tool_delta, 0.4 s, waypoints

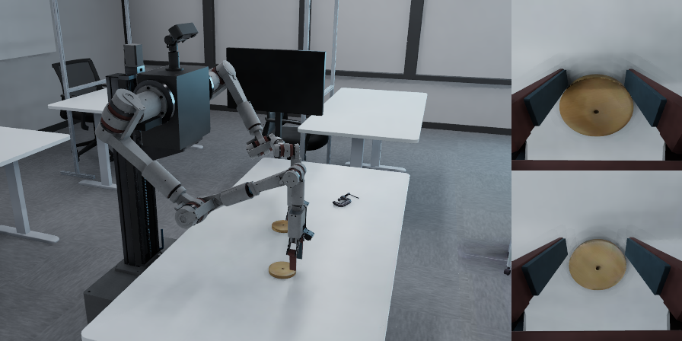R 130 824 1391, 1 100 0, -34 0 -94, 66. L 146 860 1709, -1 100 0, -33 0 -94, 66. Camera 865, 0 34 94, 100 0 0

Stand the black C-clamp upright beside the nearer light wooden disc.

R500500500 L500501501500500501512
